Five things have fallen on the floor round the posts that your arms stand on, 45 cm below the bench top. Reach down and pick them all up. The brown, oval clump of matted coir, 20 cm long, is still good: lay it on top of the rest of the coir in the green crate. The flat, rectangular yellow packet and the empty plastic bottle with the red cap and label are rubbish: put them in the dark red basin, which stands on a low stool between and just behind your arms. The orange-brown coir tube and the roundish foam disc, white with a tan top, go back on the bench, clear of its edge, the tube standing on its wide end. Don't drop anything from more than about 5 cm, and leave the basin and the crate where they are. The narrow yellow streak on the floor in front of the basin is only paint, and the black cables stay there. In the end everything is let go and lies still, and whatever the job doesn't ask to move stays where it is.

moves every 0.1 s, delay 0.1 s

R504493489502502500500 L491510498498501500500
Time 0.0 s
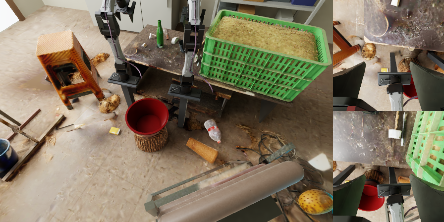C555 R538641507513589544596499472087 L428643540512589543596500474087

R508485479505504500500 L483520495496501501500
R514476462509508500500 L472532491495503501500
R520468449514511499500 L467536489496504500500
R524473437515514499500 L462541485497506500500
R525483431514516499500 L461546483497508499500
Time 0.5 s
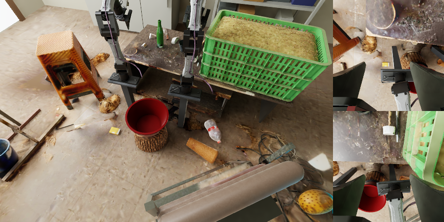C555 R544634492520584551592502460087 L416659537509594533597499475087

R522501434508516501500 L460550482496509499500
R517512442504515502500 L461552482496510499500
R512523454501512503500 L462552482497511500500
R509528461500510503500 L462553482498511500500
R508532467499509504500 L463554481499510500500
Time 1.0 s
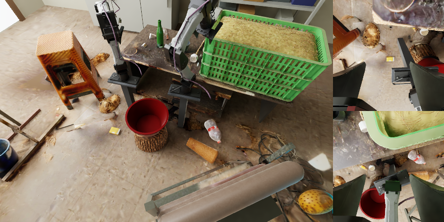C555 R554639466534581547574508433087 L397683528511597524596496471087

R509533471499508503500 L463556481498510500500
R512537471498508504500 L465559479497510499500
R515539471498508503500 L465560479497510499500
R518545467499509503500 L467560478497510500500
R519549464499510503500 L468561477497509500500
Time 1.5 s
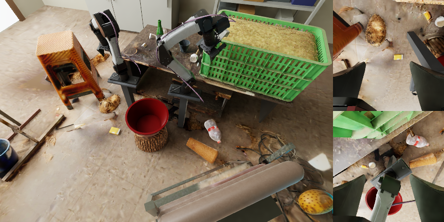C555 R560657450535587534553511416087 L381709519511598519594496466087

R519552461500509504500 L471562476497509501500
R519553460500509504500 L472563475497509501500
R518556460500509505500 L475565475496509502500
R516558460501509506500 L477567476495508502500
R512559460501510506500 L483569478495508502500
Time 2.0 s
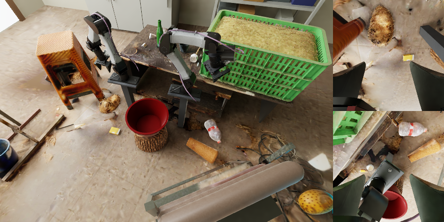C555 R568679434534590526534514407087 L369734511510598516592497461087

R509560460501511506500 L488571480495508502500
R505561462501512506500 L494572484494507502500
R503561462500513506500 L498573486494506502500
R499563462500514507500 L500571490495505501500
R496565463500515507500 L498567495496504502500
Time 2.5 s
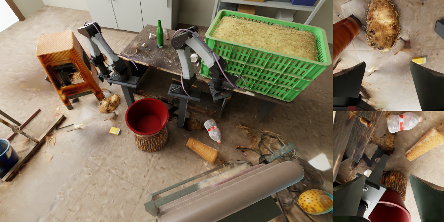C555 R573706416532592521515517402087 L366765505508599510589498454087

R491566466499515507500 L493559500498503503500
R488567468499516507500 L493552502499502503500
R483567471499516507500 L494543502
R480568474499517506500 L495537503
R476568478499518506500 L495522503
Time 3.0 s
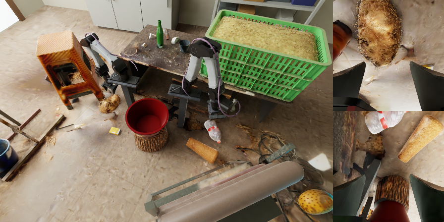C555 R572738399532594510492513401087 L366790503507600506588497452087

R474568482498518505500 L495510503
R471567486498518505500 L494503504
R469565489497518505500 L494502505
R468564493497518504500 L494502505
R468563495496518504500 L494502504
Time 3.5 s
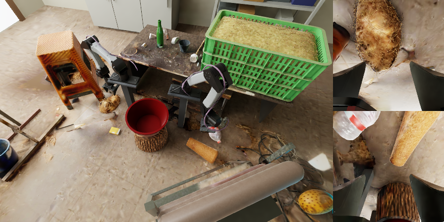C555 R563767392531595496470506405087 L366792503506600506588497452087

R469560498495518503500 L496502503
R471557496493517502500 L499502501
R474550498492516502500
R476544501493515502500
R480535502494513502500
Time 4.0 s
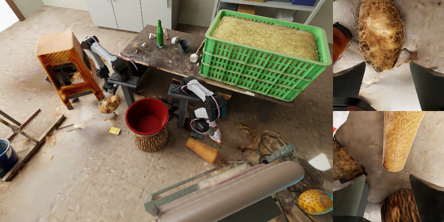C555 R554791391529593479452495412087 L365793504506600507587498451087

R482529502495512501500
R488518498496508501500
R492509497498506501500
R497503494498504501500
R498501492497503501500
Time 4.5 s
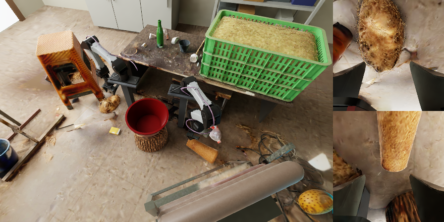C555 R549798393527593474446492416087 L365793504505600507587499451087

R498501493498503501500
R498501494498503500500
R499501495
R498501498
hold
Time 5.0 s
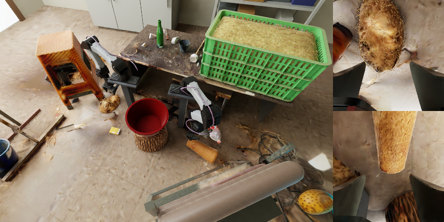C555 R550798392527592472444491417087 L365793504505600507587499451087

hold
hold
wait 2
R498513497499502502500 L502507501500505500500
R494525494497504503500 L504515502500511500500
R492538493498504503500 L506530501500515499500
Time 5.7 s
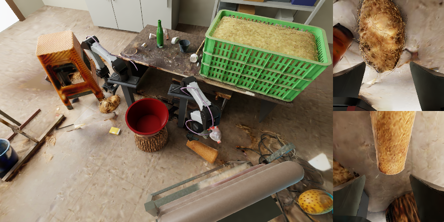C555 R549802390525592470443489419087 L365795505505600507585500448087

R491544495499503503500 L507539499499518499500
R493543494 L503545498500514499500
R494539496 L501546497500510499500
R496530497 L497542497500505500500
R497524497 L496538496
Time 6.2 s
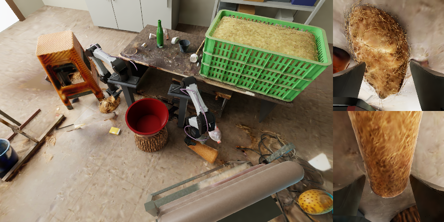C555 R546818388522592468439487422087 L366812504507600505576498435087

R499513499 L496530496
R499506500 L497525496
L497513495
R499501502 L498505495
R499501502 L498500496
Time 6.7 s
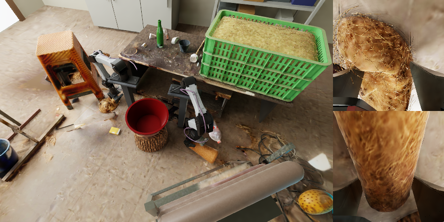C555 R546823387522592467439486422087 L366823504507600506574499433087

R499501503 L498500496
R499500502501498501473 L499500496
R500500501500499501473 L499500497
R500500500500499500484
R500500500500500500484
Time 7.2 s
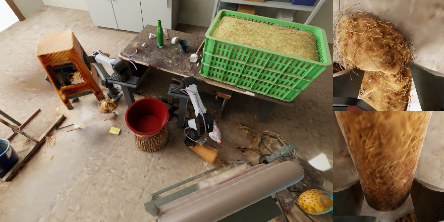C555 R546823388521592468440486421077 L365824504506600506575499434087

R501500500500500500484
L501500499500500499468
L501500499500500499468
L501500499500500499477
L501500500500500500478
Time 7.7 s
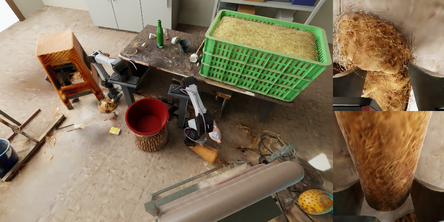C555 R545823388521592468440486421077 L365824503506600506575499434077

L501500501500500500478
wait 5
R500490500503500503490 L501489500
R501481500506500507490 L500478500
R503467497508500511490 L498460501
R505457490508499514490 L489445507
R507451483507500516490 L479429513503503503490
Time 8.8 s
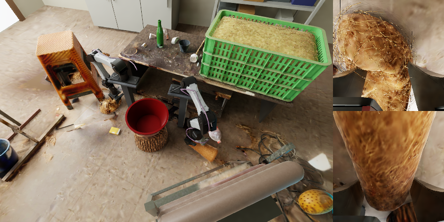C555 R545818391513597480442491419077 L370818499511599503575493434077

R509449479506500517490 L475421513504505502490
R510452479505501516490 L479418509503508500490
R511455478504501516490 L483419506503511499490
R512459476504501515490 L488419507503514499490
R514461474503501515490 L490419508504515499490
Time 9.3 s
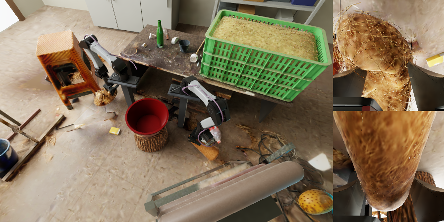C555 R546799391485599504446495416077 L367783500516599499568488428077

R516463472503501515490 L493419510504516499490
R517464472503500515490 L495420512505516500490
R519466472503500515490 L500421514505517500490
R519468472503500515490 L506423515504517500490
R520472472503499515490 L513425518504518501490
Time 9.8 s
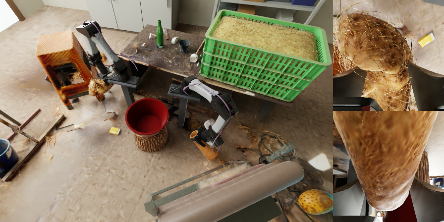C555 R550785387460589521448497415077 L369750500523597494553483417077

R520477474503499515490 L518427520504519502490
R517477480505499516490 L524430520504519502490
R515475485506498517490 L528432520504518502490
R518458485503493516490 L532435523504517503490
R522444485500488514490 L533436527506517505490
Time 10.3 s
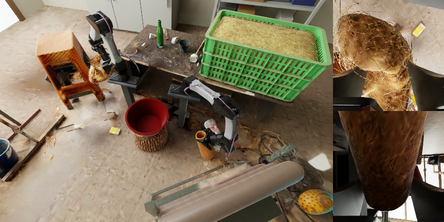C555 R557771380440573532451497413077 L383721503525596486529479407077

R526432485497483511490 L537439530507516505490
R529425483494479507490 L543443530508514504490
R534417478490476503490 L550450531508513503490
R533412479488473501490 L557454532508512502490
R529411485489471501490 L563461531508511501490
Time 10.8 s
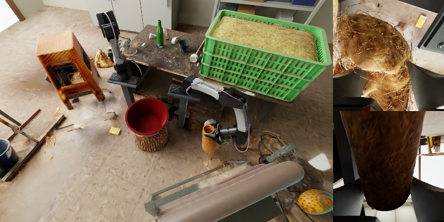C555 R567745379425564514475491404077 L402700513516597483501482402077

R524412490491469502490 L566465531509509501490
R521412493491468503490 L569471528509508500490
R521411493491467502490 L572475527508508500490
R520410494490466501490 L574484524507508500490
R520410495490465500490 L574491522506508500490
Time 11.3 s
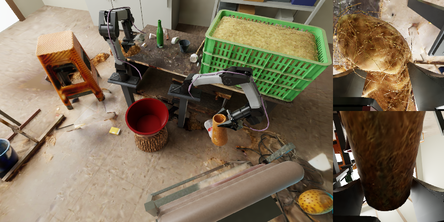C555 R576713380425562479513483402077 L431690524510599488477490403077

R518409497489464500490 L571501520507507500490
R517409499489463500490 L569508522508507500490
R515410501489464500490 L552522517506505501490
R514412502489465501490 L537531513506502501490
R511420502489468501490 L517534508504499501490
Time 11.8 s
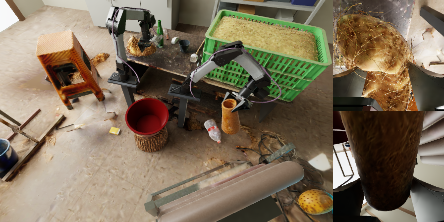C555 R583685383442562447549474417077 L456697531509599493463497407077

R509427502489471501490 L504536499501499502490
R506438502490475502490 L497531496499499503490
R505445502490479503490 L497524496
R502461499492486503490 L499513498
R500473497493491502490 L499505498
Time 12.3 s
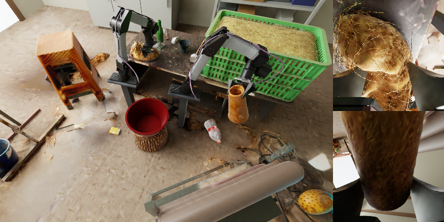C555 R587663386463558427573469439077 L458710532508599494464498407076

R499481496493495500490
R499482497494496499490
R499483497494496499490 L500501499502499501514
R498483497494496499490 L500501499502499501511
R498485498494497498490 L500500499501499501509
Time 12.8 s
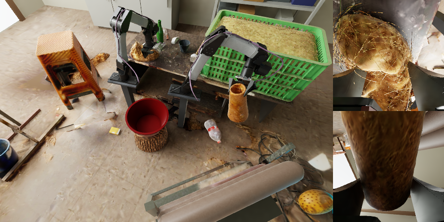C555 R587660385465556425575469442077 L458710532507600495464498407086

R500490498496498499490
R501496499
hold
hold
hold
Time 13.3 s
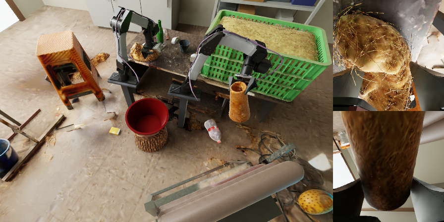C555 R587658385467553422576466444077 L458711532507600495465498406086

L500492500
L499485500
L500475502
L502464506503501498500
L504457512505501496500
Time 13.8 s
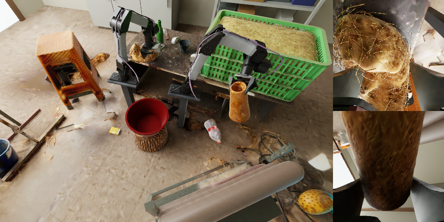C555 R587658385467553422576466444077 L456707530504600491465493407086

L504456513505501496500
L504468512505501496500
L504481511504501497500
L502488508503501498500
L502490507502501498500
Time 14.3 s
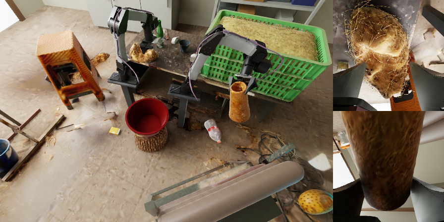C555 R587658385467553422576466444077 L457698531506600494465496407086

L502490508503501498500
L502490508503501498500
L502492506502501498500
L500495504
L499497502
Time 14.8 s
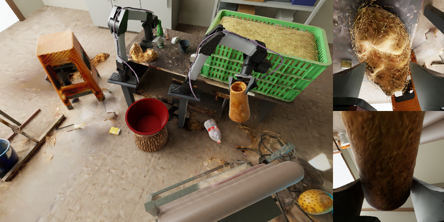C555 R587658385467553422576466444077 L458696532507600495464498407086

L500498501
hold
hold
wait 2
R502489504499495500490 L500486500
R504477507498490499490 L500473500
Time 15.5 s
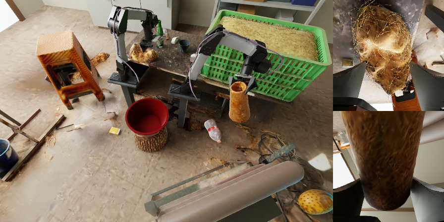C555 R587658385467553422576466445077 L457695532506600494464497407086

R505458513495482499490 L498455501501498498500
R503439516493477498490 L495445500502496498500
R502423520490472498490 L479446495500486498500
R503415522488469499490 L464452491498477497500
R503410526486468500490 L449473485496468498500
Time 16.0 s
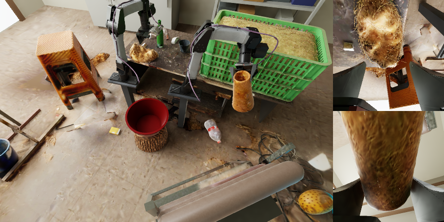C555 R591640394495550414588462472077 L449673530507600494474496404086

R500408528485468500490 L446489483495464498500
R498410531485468500490 L444505477493462498500
R495412532484468500490 L442519471489461499500
R492415535484468500490 L442528468488462499500
R491417537484468499490 L444532468489462498500
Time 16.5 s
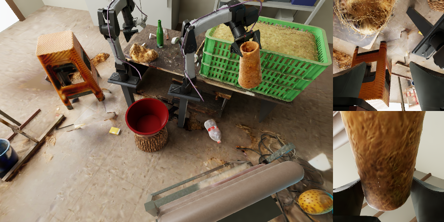C555 R593612409535539415589457516077 L425670524511599495520493402086

R490423542485467497490 L445535467490463498500
R488428544485467496490 L447537467492463498500
R488439548487466496490 L449540464492464498500
R489446550489467495490 L450542462493465499500
R488460556492467495490 L451544460493465499500
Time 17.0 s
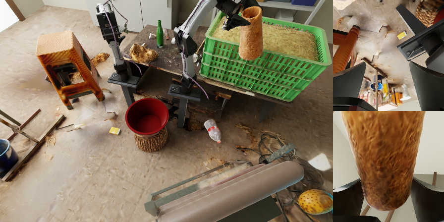C555 R592584435580524446559458568077 L397684510516599495573485433086

R489470561494467496490 L452545457493466499500
R488482568496468497490 L455547453492467499500
R486488571497469498490 L459551450491468497500
R478491570499470498490 L465554447492468497500
R472491566500470498490 L470555445493467496500
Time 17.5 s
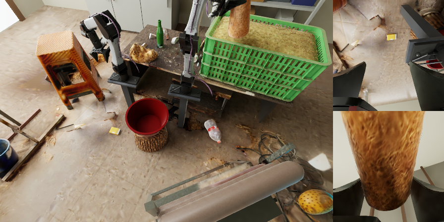C555 R585578468598521493515460590077 L374701494513599502597488481086

R464492561501472498490 L479557442493467496500
R460492557501473498490 L486558441494467495500
R456497555500475498490 L497560440495467495500
R454500553500476499490 L504560440496466495500
R452509549497479499490 L515561442496466495500
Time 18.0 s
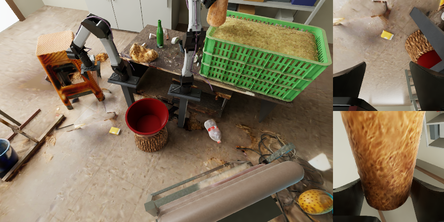C555 R566578496591520535474461588077 L360722471507600505595492529086

R450517548495481499490 L521561443497466494500
R450529546491483500490 L529561446498467494500
R451537544490485500490 L533562448499468495500
R453547539488487501490 L539562453500469495500
R455552535487489502490 L542563457500469495500
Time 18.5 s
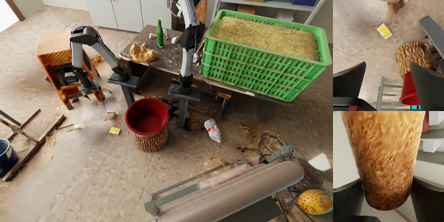C555 R544590515579526555451475583077 L361745445498600505572498570086

R457557530487491502490 L544565463501471496500
R459561527486492502490 L545566467502472496500
R462565521486494501490 L544569474503475496500
R465567517487496501490 L538571478503477497500
R469570513489497502490 L528572485502481499500
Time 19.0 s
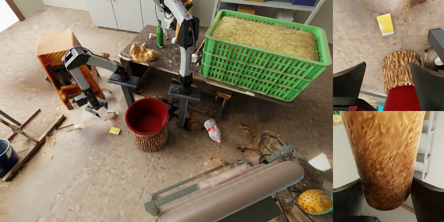C555 R528614525573537557441492580077 L371769427494600502543501590086

R472571511490498502490 L524572492503485499500
R480568506492499501490 L520567503504490498500
R486564503494500500490 L517561510504494497500
R494554501496501500490 L513551514504496498500
R499545500 L512544516504497498500
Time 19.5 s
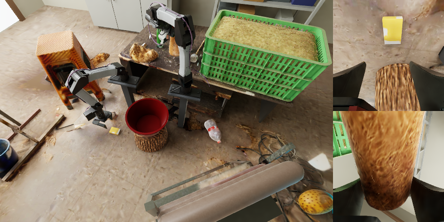C555 R517645529571546554439501579077 L375797419492600500528502596086

R501534499 L513529516504498498500
R502527499 L513517516504498498500
R502514499 L513510516504498498500
R502506499 L512509515504498498500
L512509516504498498500
